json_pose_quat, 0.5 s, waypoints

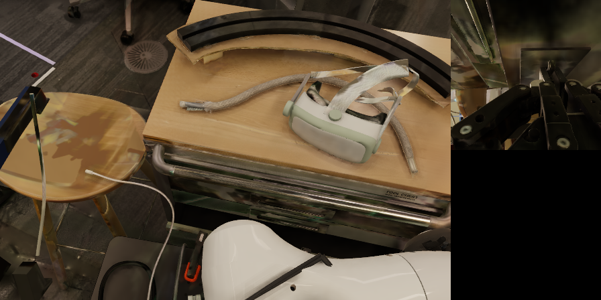R 262 -112 -348, 71 70 -1, -2 0 -100, 7. Camera -102 14 794, 51 11 -85, 21 -98 0
{"arm": {"position": [0.262, -0.112, -0.348], "rotation": [0.650, -0.655, 0.278, -0.267], "gripper": 0.007}}

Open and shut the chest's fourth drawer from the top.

{"arm": {"position": [0.258, -0.110, -0.347], "rotation": [0.656, -0.652, 0.270, -0.267], "gripper": 0.000}}
